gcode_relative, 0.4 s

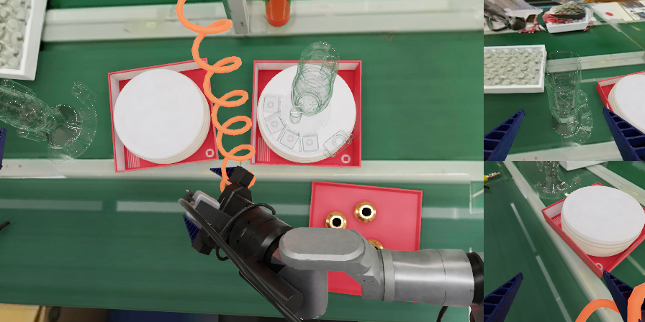R 326 163 119, 40 72 -57, 88 -48 0, 103. L 428 542 250, 86 -7 -51, -8 -100 0, 103. Camera 306 7 852, 12 10 -99, 2 -99 -10

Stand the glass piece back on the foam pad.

T1 G91 G1 X0.3 Y-0.3 Z-0.3
T2 G91 G1 X25.7 Y-2.4 Z-15.0 A0.0 B0.0 C0.0 S103.4
